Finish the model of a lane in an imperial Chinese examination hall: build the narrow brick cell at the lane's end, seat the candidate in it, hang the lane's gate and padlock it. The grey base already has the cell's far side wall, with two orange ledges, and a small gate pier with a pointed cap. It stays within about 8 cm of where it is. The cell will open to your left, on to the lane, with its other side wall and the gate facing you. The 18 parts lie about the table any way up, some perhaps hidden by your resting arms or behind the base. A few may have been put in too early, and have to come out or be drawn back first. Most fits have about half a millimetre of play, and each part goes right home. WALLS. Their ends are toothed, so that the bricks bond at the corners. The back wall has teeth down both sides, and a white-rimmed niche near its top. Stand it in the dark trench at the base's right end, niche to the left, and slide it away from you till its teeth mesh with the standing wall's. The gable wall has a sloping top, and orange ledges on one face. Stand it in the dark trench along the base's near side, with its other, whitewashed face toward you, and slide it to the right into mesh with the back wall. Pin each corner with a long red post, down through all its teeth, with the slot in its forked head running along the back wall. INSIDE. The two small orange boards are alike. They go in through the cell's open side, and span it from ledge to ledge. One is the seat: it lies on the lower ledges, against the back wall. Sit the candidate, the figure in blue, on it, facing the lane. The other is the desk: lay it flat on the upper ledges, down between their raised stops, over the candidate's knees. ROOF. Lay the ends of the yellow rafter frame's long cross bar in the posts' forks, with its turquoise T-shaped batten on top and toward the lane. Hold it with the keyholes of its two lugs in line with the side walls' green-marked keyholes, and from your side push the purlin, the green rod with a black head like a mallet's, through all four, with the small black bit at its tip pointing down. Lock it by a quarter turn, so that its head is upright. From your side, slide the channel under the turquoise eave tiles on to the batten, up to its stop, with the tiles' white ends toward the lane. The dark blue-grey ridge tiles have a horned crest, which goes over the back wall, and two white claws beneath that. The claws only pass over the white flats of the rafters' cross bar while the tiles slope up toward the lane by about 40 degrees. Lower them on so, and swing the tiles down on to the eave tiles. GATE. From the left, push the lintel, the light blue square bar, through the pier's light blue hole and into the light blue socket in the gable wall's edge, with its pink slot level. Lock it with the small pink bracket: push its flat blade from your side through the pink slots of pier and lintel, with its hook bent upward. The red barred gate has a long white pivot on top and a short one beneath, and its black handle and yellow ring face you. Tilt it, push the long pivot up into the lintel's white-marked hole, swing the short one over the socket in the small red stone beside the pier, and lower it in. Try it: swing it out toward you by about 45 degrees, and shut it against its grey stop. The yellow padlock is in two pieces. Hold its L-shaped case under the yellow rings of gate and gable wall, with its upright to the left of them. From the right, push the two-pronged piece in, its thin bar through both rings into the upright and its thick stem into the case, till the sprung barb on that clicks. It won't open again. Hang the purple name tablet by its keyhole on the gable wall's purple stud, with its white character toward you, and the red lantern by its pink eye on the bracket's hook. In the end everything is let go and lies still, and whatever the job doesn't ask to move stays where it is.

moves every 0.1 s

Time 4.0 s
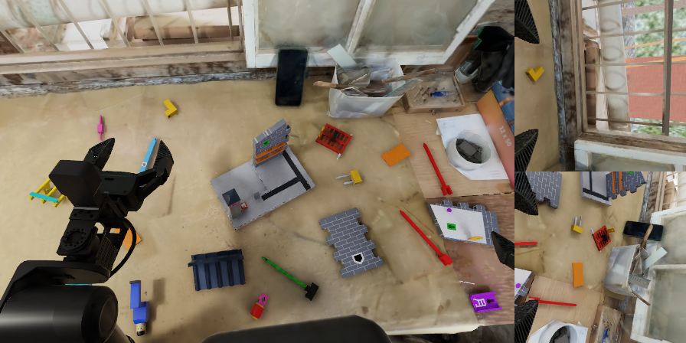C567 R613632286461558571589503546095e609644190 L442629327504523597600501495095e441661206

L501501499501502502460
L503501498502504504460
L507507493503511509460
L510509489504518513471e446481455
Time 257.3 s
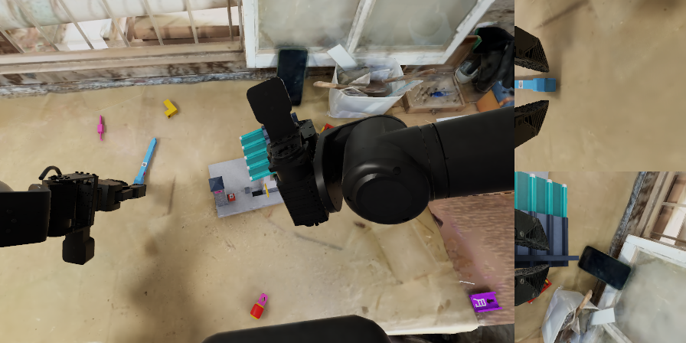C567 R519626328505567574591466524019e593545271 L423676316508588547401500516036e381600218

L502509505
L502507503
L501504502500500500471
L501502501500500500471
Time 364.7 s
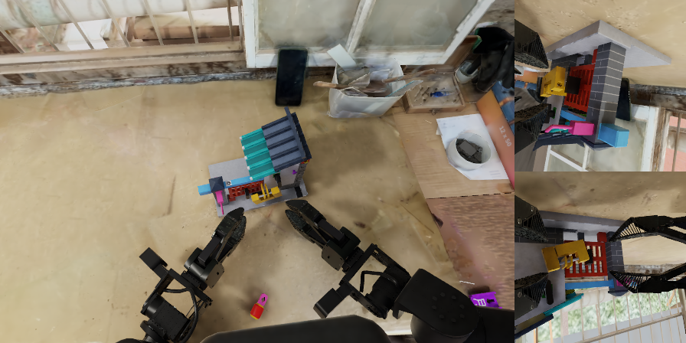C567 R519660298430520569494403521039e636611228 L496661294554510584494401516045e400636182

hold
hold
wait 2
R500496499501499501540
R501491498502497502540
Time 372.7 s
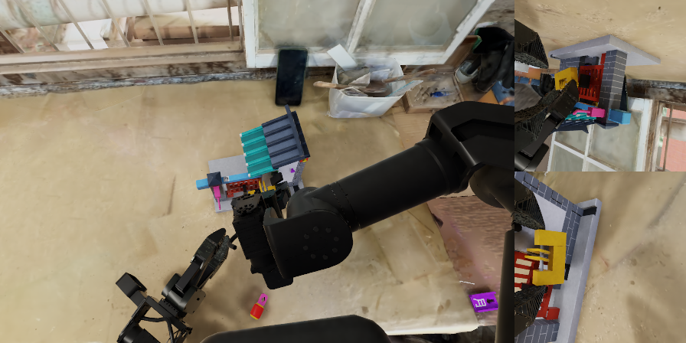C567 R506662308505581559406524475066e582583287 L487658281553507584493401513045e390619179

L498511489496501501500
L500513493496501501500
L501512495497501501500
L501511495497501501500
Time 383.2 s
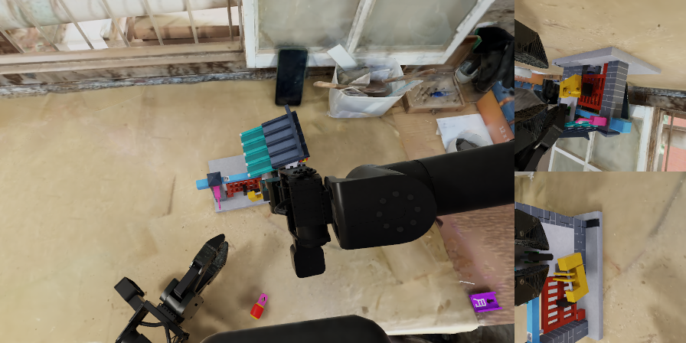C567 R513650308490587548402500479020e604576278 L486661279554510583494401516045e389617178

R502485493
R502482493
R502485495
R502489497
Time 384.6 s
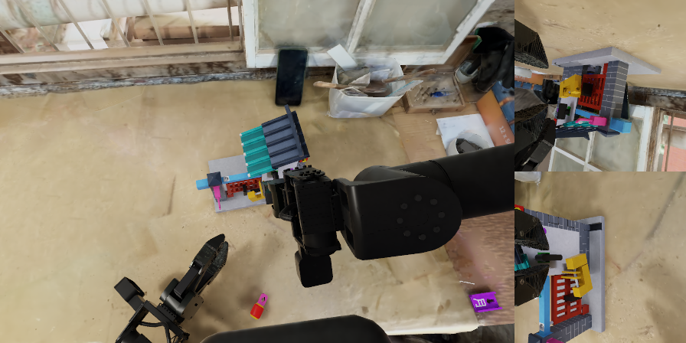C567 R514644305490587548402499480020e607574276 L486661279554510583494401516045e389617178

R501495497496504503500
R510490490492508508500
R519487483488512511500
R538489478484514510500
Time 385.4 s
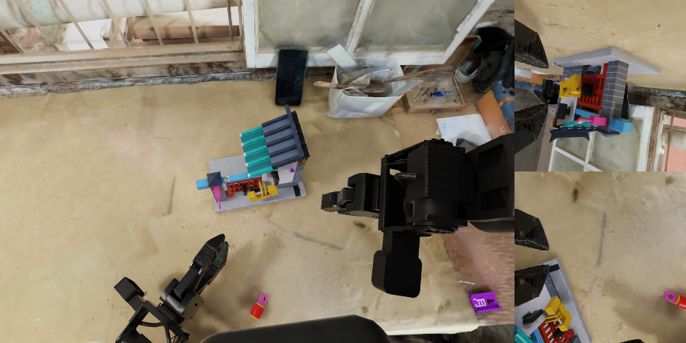C567 R544639288482597516403480514020e633580246 L486661279554510583494401516045e389617178

R565507479485513503500
R565508478486513502500
R565510478486513503500
R564512477486514504500
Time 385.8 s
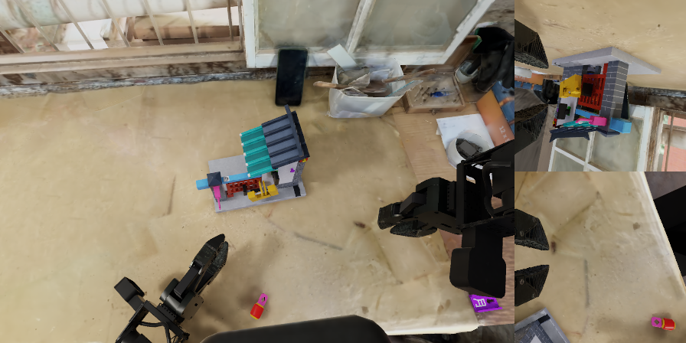C567 R569642280480598499407482533020e641584223 L486661279554510583494401516045e389617178

R564514477485515505500
R562516476485516507500
R562518475486517508500e498488460
R561520472486519509500e496483466
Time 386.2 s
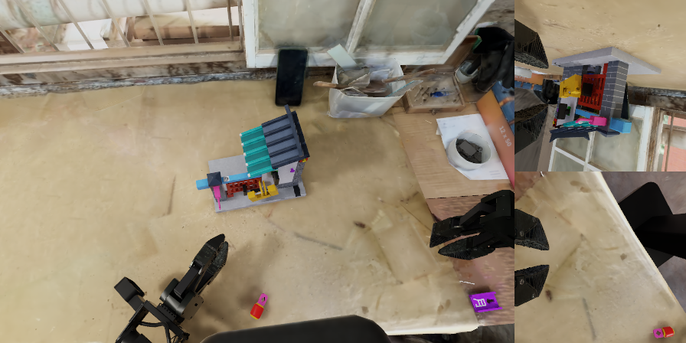C567 R593647271468594486419480555020e642584206 L486661279554510583494401516045e389617178

R562523469485520510500
R560525468485522511500
R558526469486523511500
R556528467486524508500
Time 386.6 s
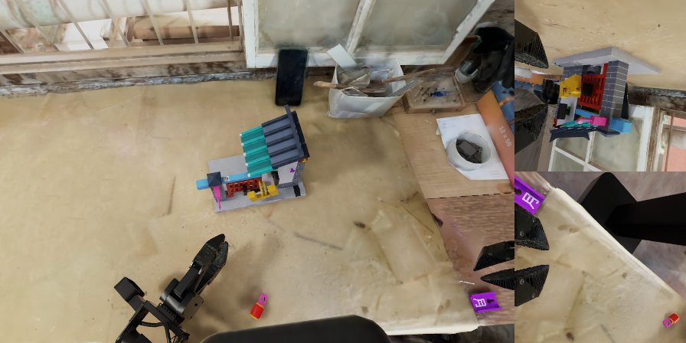C567 R616656259448584482442482580020e641581200 L486661279554510583494401516045e389617178

R555530466486525505500e501494505
R549529468488525500500e499491500
R544530468488524495500
R528523475491519492500
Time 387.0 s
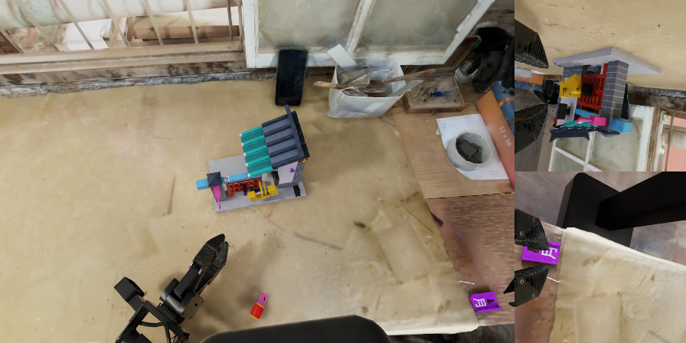C567 R635667249444582488473496596020e640578198 L486661279554510583494401516045e389617178

R518517482494515490500
R506509490498509493500
R502505493499506495500
R500503497499503498500
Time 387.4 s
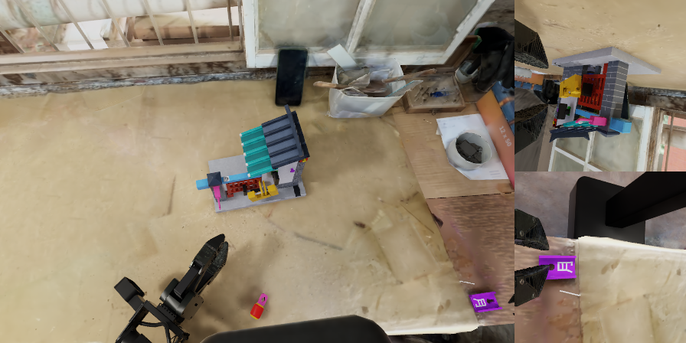C567 R638671245451587491486502599020e638575191 L486661279554510583494401516045e389617178

hold
hold
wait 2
R496505499
R493510499
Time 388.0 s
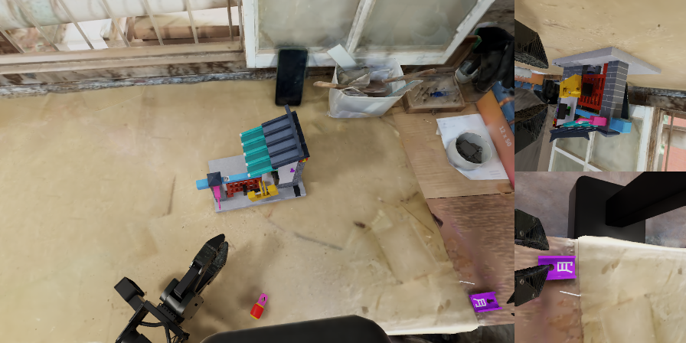C567 R637672245451587492486502599020e638575191 L486661279554510583494401516045e389617178

R489513498
R489514498
R490512499
R492511499
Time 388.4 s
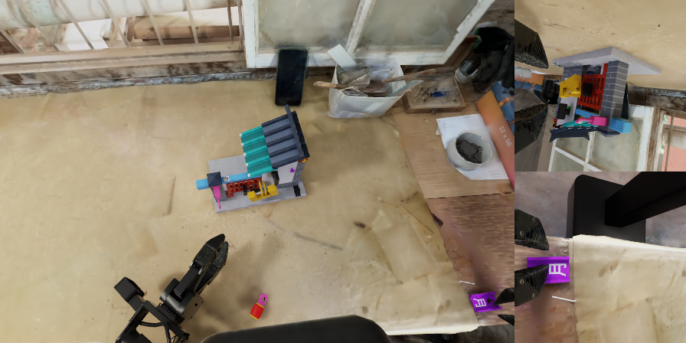C567 R634677244451587491486502599020e638576191 L486661279554510583494401516045e389617178

R494508500
R495506500
R497503501501499500480
R498501500501499500480
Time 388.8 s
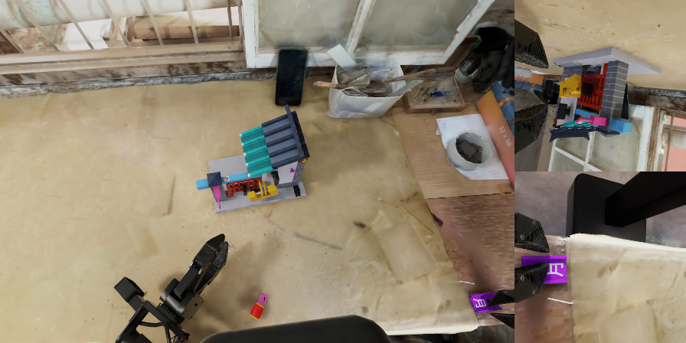C567 R633679244451587491486502599009e638576191 L486661279554510583494401516045e389617178

R499500500501500500487
hold
hold
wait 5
R500495500
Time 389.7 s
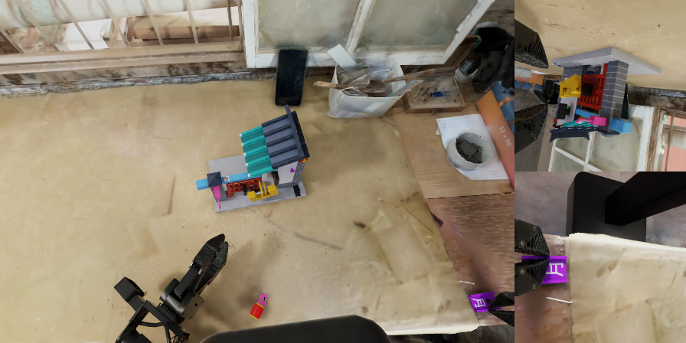C567 R632679244451587492486501599003e638576191 L486661279554510583494401516045e389617178

R500489500
R500480502
R500474504500499500498
R489470513500496499498
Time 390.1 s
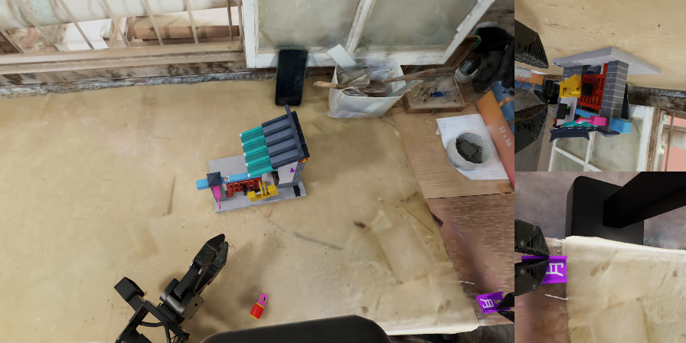C567 R632671244452587490485503599003e637573188 L486661279554510583494401516045e389617178

R479468522501493497498
R460472530506487494498
R449477533509482491498
R440483535512477491498e500490506
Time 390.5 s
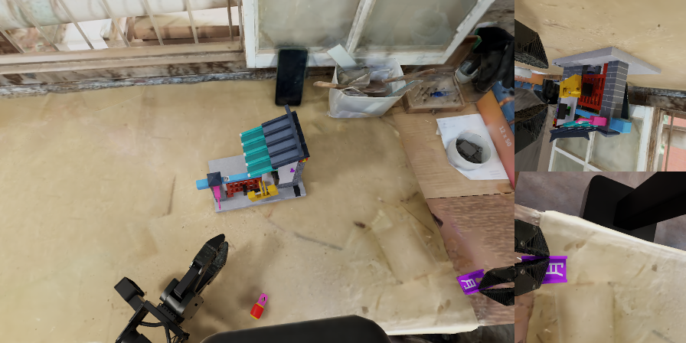C567 R616662256463592490466497594003e636570188 L486661279554510583494401516045e389617178

R439488535515474490498e503494512
R437492532516471489498
R435491533518469490498
R435490535520468491498
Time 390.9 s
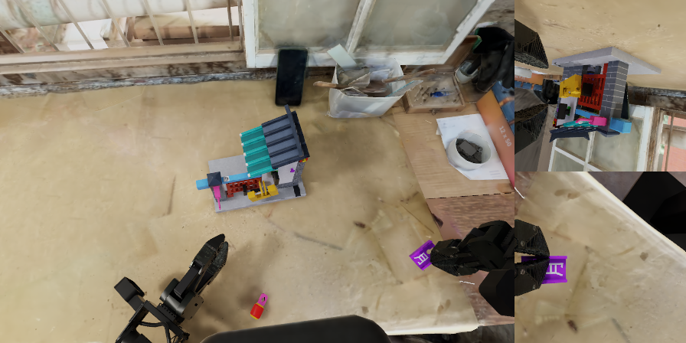C567 R593660269481598502431486571003e638571196 L486661279554510583494401516045e389617178

R435489535521468491498
R434488534521468491498
R434487533521468491498
R434487533520470492498e502525567
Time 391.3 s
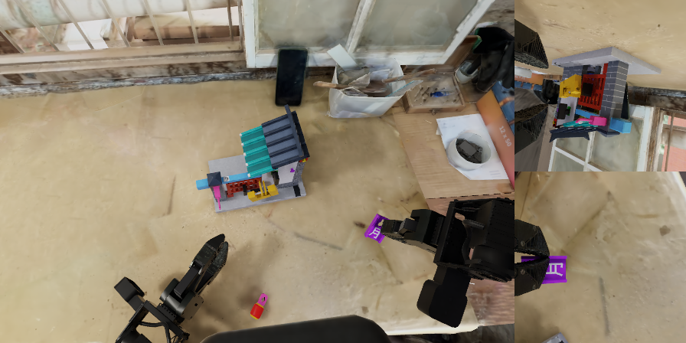C567 R569656284490596526406482531003e641579215 L486661279554510583494401516045e389617178

R434487534520472493498
R434489532520475494498
R434490531520478494498
R439492529518482495498
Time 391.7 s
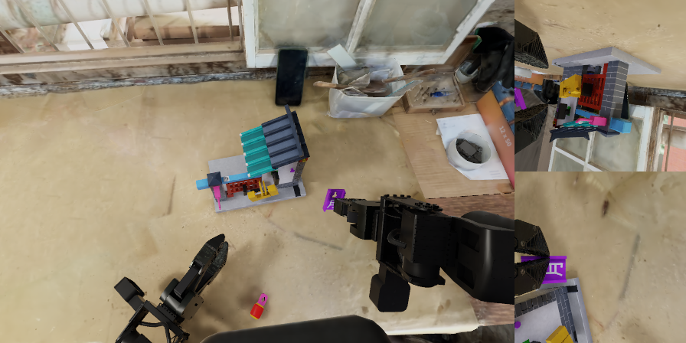C567 R546651299489585551401490495003e635592242 L486661279554510583494401516045e389617178

R443495527516485496498
R456497523513490496498e468537542
R465499517511493496498e471532531
R476501511507496498498
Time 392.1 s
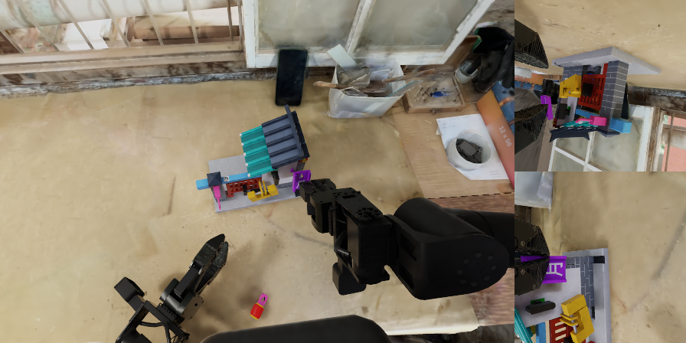C567 R530649308486575565402498481003e624604258 L486661279554510583494401516045e389617178

R485502506504497498498
R494501504502498499498
R498501501
hold
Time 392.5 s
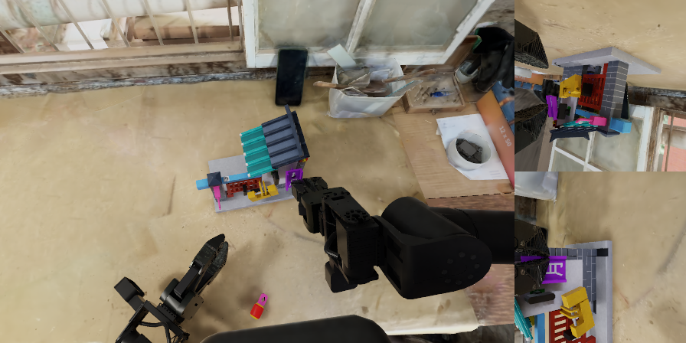C567 R527649309485573567402499479003e622606260 L486661279554510583494401516045e389617178

hold
hold
hold
R500499502
R500500503
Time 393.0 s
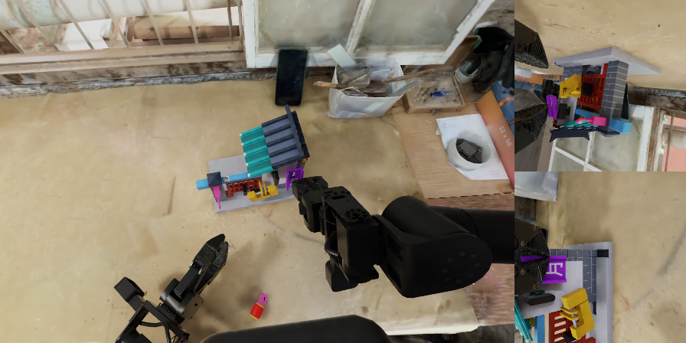C567 R527649310485573567402499479003e622606260 L486661279554510583494401516045e389617178

R499499503500501500498
R499499503
R498499503
R499499504
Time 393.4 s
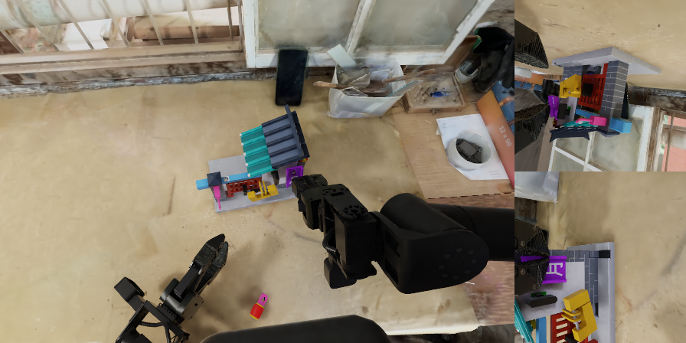C567 R527649311486573567402500480003e621606261 L486661279554510583494401516045e389617178

R498500502
R499501501
R499502500
R500503500
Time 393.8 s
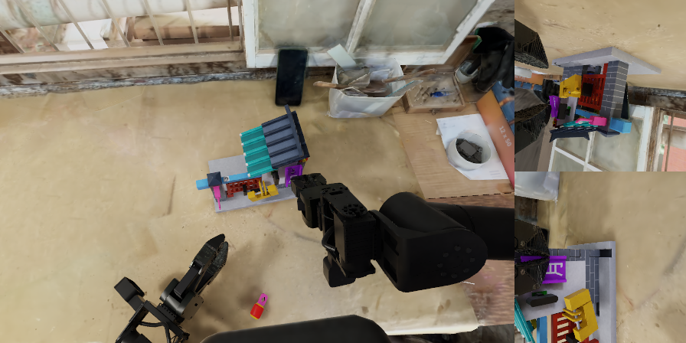C567 R527649311486573567402499480003e621606261 L486661279554510583494401516045e389617178

R500503500
Re500496502
Re500495502
hold
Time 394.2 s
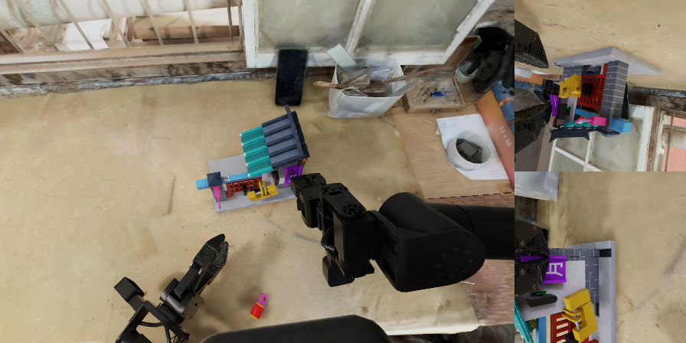C567 R527650312486573567402499480003e621605261 L486661279554510583494401516045e389617178

hold
hold
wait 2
R500501499501500500498
R500501499502500500498
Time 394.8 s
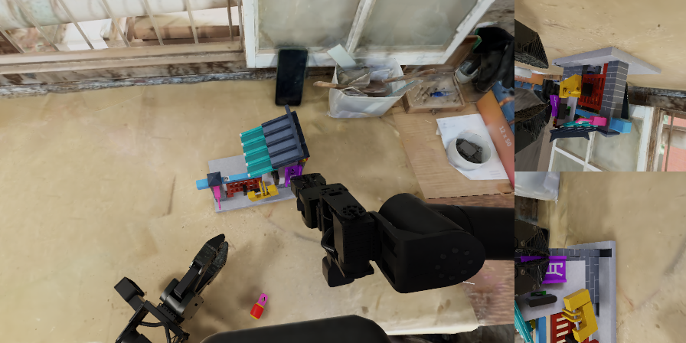C567 R527650312486572568402500480003e621606261 L486661279554510583494401516045e389617178

R500501500503500500498
hold
R500501500503500501498
R500500500504500501498
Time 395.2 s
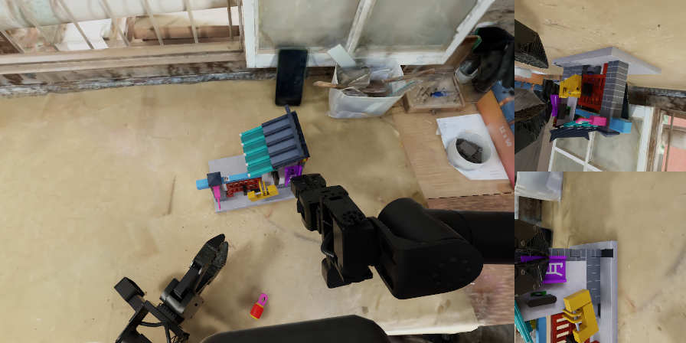C567 R527650312485569570402500480003e621606260 L486661279554510583494401516045e389617178

R500501500503500500498
R499500500503500500498
R499500500503500501498
R499500500503500501498
